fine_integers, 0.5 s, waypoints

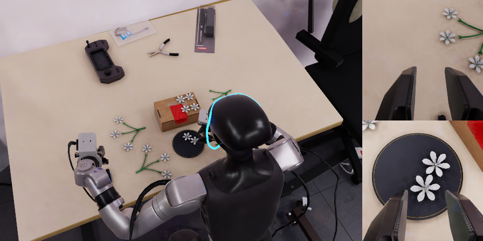R 257 -22 44, 33 61 -72, 87 -49 -2, 34. L 308 315 94, 77 -26 -58, -31 -95 1, 27. Camera -301 267 1070, 52 -20 -83, -36 -93 0
25675,-2155,4397,-22420,-13048,-8967,3443,30843,31478,9419,26283,-4179,13588,2718

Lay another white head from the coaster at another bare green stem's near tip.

26192,-1254,1820,-22406,-13045,-8983,3435,30836,31473,9437,26295,-4185,13585,2672
